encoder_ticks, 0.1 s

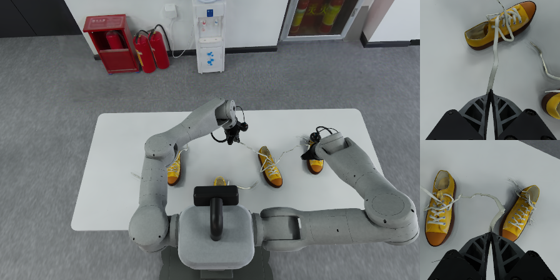R joints 96 -34 -119 -113 95 37 10, 374 -440 227, 37 -2 -93, 32 -94 15, 3. L joints 7 -86 -2 -57 -20 35 -71, 470 -120 176, -8 -32 -94, -97 23 0, 3. Camera -129 1 1268, 49 2 -87, -1 -100 -2
3136,1664,696,768,3127,2464,2162,3,2126,1073,2031,1399,1815,2450,1238,3

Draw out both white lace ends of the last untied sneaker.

3147,1653,663,788,3076,2424,2213,0,2120,1076,2035,1402,1816,2446,1229,0
